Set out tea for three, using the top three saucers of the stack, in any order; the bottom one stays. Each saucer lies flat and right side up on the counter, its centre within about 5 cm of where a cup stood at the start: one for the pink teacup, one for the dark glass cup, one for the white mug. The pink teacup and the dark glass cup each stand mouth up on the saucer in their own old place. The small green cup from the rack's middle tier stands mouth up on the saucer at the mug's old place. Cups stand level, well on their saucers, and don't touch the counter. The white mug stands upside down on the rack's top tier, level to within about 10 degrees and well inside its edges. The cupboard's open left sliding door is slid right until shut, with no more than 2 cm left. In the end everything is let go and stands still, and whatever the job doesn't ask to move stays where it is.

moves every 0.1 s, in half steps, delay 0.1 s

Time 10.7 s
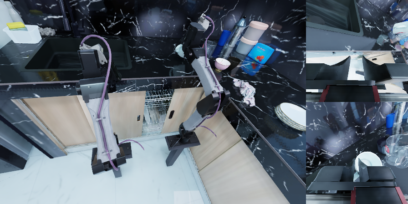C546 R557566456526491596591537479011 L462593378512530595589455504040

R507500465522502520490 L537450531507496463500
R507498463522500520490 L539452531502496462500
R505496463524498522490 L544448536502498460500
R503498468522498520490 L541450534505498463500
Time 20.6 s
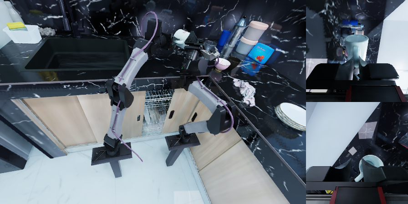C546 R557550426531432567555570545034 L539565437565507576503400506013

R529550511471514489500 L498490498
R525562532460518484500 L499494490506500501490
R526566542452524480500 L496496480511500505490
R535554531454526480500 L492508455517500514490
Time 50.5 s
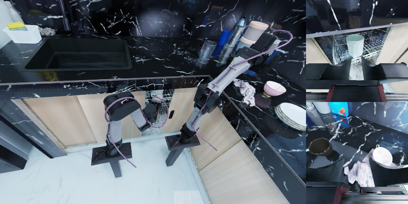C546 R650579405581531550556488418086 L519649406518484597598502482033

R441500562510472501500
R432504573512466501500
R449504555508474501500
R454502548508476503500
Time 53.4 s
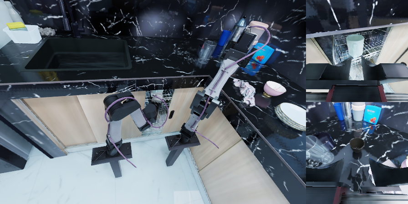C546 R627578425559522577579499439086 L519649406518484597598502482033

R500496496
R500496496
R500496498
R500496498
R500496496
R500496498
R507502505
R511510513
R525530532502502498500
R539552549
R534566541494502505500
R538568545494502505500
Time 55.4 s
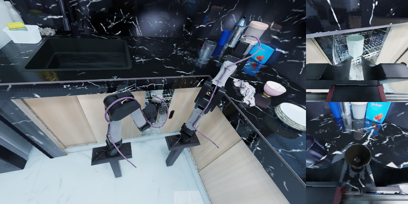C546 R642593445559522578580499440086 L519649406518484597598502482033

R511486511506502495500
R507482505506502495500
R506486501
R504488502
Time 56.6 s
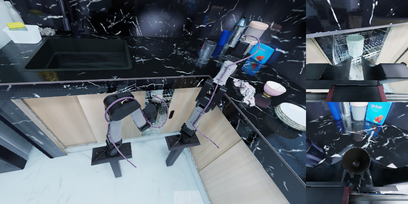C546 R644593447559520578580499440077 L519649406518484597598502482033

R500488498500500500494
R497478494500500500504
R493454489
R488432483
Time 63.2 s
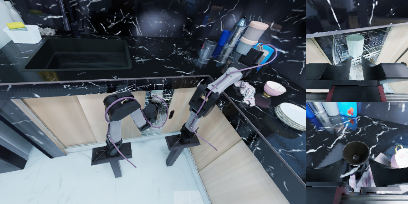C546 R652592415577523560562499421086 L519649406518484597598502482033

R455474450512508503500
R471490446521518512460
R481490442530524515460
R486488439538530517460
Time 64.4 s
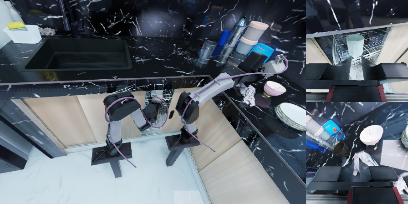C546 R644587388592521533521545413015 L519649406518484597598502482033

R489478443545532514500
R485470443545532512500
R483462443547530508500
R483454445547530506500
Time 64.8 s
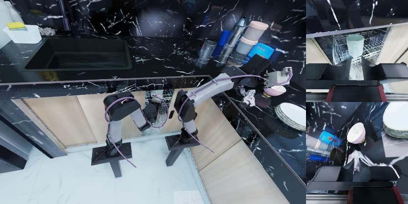C546 R644590379594529520498562421015 L519649406518484597598502482033

R481456448547530506500
R482456454547528506500
R484460455545526506500
R486464457545524506500
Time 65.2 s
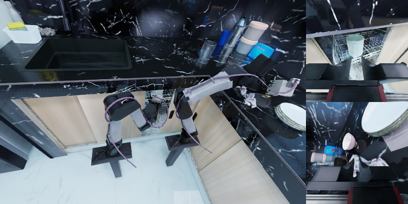C546 R642587367594534505476575438015 L519649406518484597598502482033

R488464461545524506500
R491470465545522508500
R491470465545522506500
R491468465543522504500
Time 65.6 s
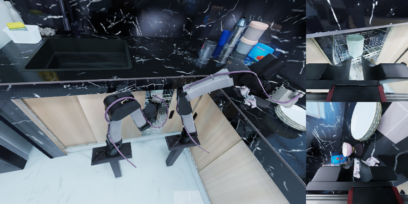C546 R641586357591542495459582460015 L519649406518484597598502482033

R489466467543522504500
R489466467543522504500
R491466467541524504500
R501474472536520503500
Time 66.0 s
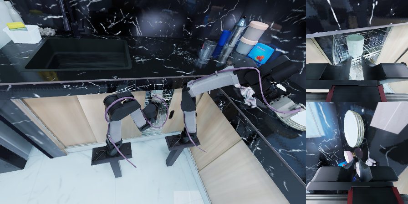C546 R641585348584553488446583487015 L519649406518484597598502482033

R512478477530516499500
R509480493522508494500
R512486503513502493500
R513490509507498491500
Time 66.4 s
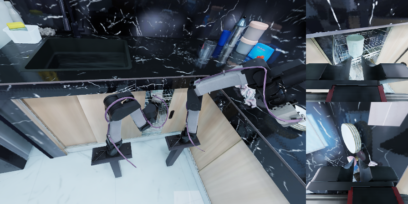C546 R643585343580558486442581504015 L519649406518484597598502482033

R517494506505496493500
R517504506504496496500
R517504506504496498500
R513504509
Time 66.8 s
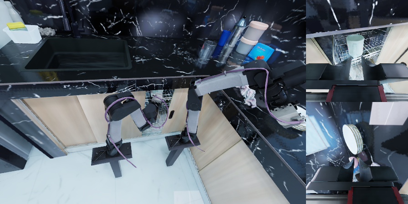C546 R645585342581557487443582507015 L519649406518484597598502482033

R513502509
R515504507
R517506506
R513504509
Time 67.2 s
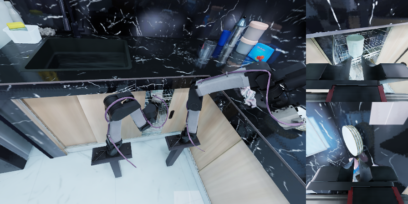C546 R647586341581557487443582508015 L519649406518484597598502482033

R509500509
R507498509
R505498510
R505498510
R505498510
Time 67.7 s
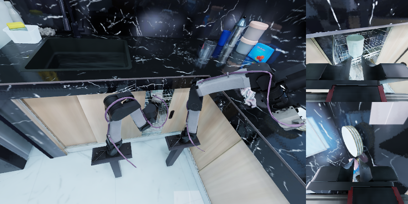C546 R648587341581557487443582508015 L519649406518484597598502482033

R501498510
R501496506
R498496504
R498496504
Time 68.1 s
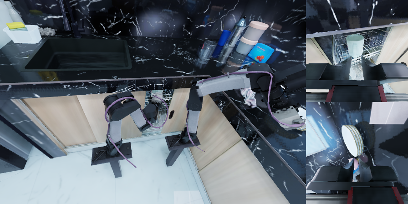C546 R649587342581557488443582507015 L519649406518484597598502482033

R498496504
R498496504
R498498502
R498498502
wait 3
R502502500
R506508497
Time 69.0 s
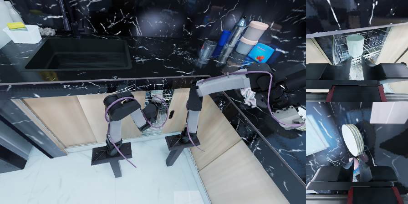C546 R649587342582557488444582507015 L519649406518484597598502482033

R506508497
R508510497
R510510495
R508510495
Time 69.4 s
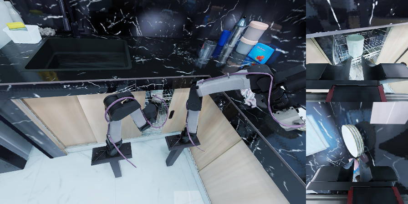C546 R650588342582556488444583507015 L519649406518484597598502482033

R504506498
hold
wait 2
R504504498
R508506497
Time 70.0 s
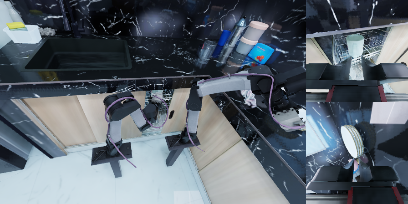C546 R650589342582556489444583507015 L519649406518484597598502482033

R512512497
R514512497
R512512497
R514512497
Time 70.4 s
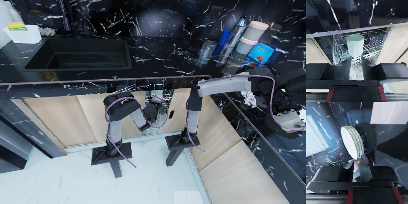C546 R652590341582556489444583507015 L519649406518484597598502482033

R516514497
R516514497
R514514495
R514516495
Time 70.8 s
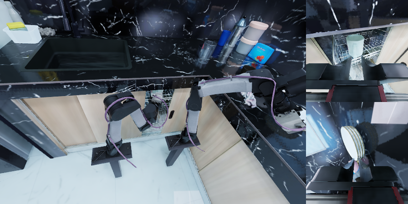C546 R654590342583555489445583507015 L519649406518484597598502482033

R511514493
R509514493
R507512493
R507510493
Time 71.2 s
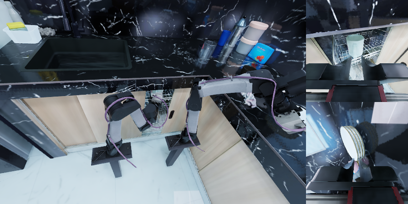C546 R654591342583555490445583507015 L519649406518484597598502482033

R507510493
R507510493
R507508493
R506508495
R504508496
R504506496
R502506496
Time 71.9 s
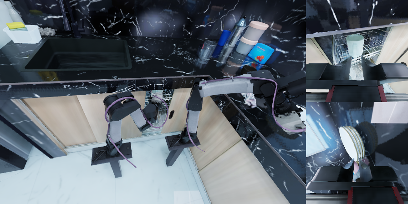C546 R655591342582556490445583507015 L519649406518484597598502482033

R502504496
R500504496
R500504496
R500504496
R500502496
R500504498
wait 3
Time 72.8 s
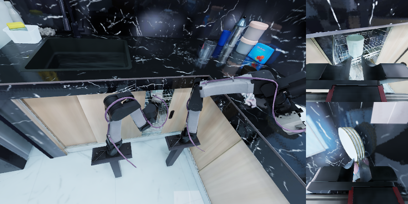C546 R655592341582556489444583507014 L519649406518484597598502482033

R500502500500500500485
R500500500500500500485
R498498502500498498495
R498498502500498498495
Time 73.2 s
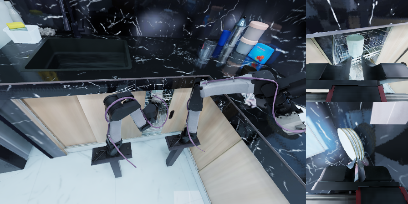C546 R655592341582557488444582507005 L519649406518484597598502482033

R498498504500498498495
R496492502
R494488505
R488480505
R480474506
R476470506
R478470506
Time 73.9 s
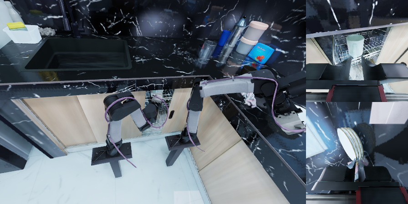C546 R654592341581558489443582508005 L519649406518484597598502482033

R478470506499498494495
R476468506499498492495
R474468506499498492495
R471466509497498492495
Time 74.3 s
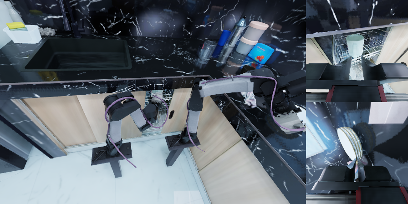C546 R653592341580559488442581508005 L519649406518484597598502482033

R473466509497498492495
R477468508497496492495
R479468508497496490495
R480468506497498490495
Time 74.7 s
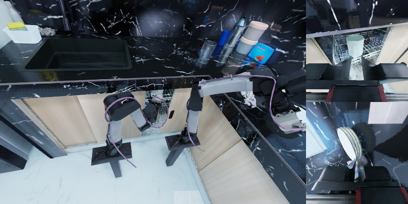C546 R652592341580559488441580508005 L519649406518484597598502482033

R481468508499498490495
R481468508499498490495
R485470507499498490495
R491472509499496492495
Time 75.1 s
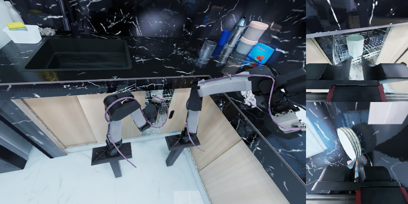C546 R650591341580559488441580508005 L519649406518484597598502482033

R497478506499496494495
R500484504501498494495
R504494502
R504498500
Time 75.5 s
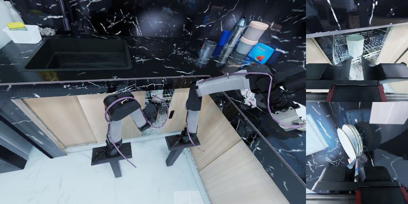C546 R649588342581557489443582506005 L519649406518484597598502482033

hold
hold
R502500500500502500514
R502502500500502500513
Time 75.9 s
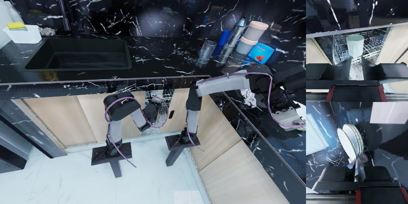C546 R649588342582556489444583506006 L519649406518484597598502482033

R502504500500502500511
R500508500
R500512498
R502514496
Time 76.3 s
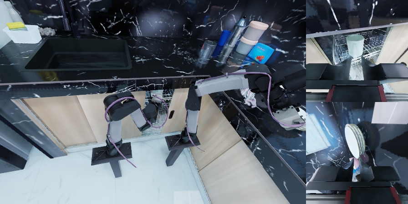C546 R649586342583554489446584506017 L519649406518484597598502482033

R502514496
R502514498
R502512498
R502508498
R502506498
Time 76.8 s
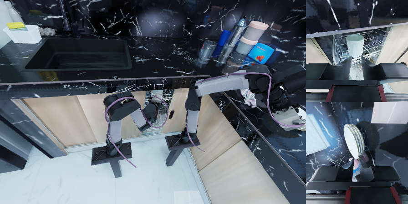C546 R649587342583555489445583507017 L519649406518484597598502482033

R502504498
R502504498
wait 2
R504508500
R508512501
R516520501
R522516502
